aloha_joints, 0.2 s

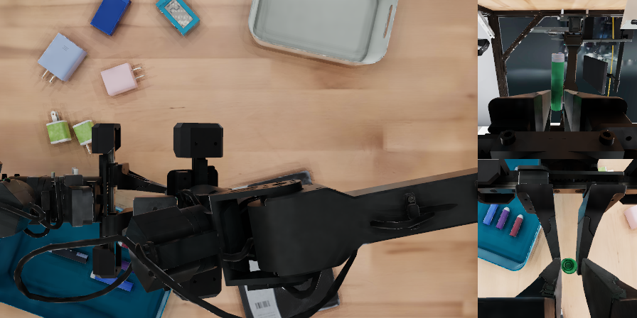R joints 11 127 129 -64 6 9, -74 68 199, 2 48 -88, 100 -2 1, 16. L joints -18 91 17 72 -18 -1, -74 77 168, -1 -100 -3, 100 -1 0, 14. Camera 4 -3 858, -4 -1 -100, -1 -100 1
[-0.313, 1.588, 0.305, 1.265, -0.315, -0.012, 0.18, 0.199, 2.219, 2.252, -1.119, 0.102, 0.164, 0.20]

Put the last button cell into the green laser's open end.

[-0.313, 1.588, 0.305, 1.265, -0.315, -0.012, 0.00, 0.220, 2.124, 2.061, -1.025, 0.111, 0.180, 0.20]
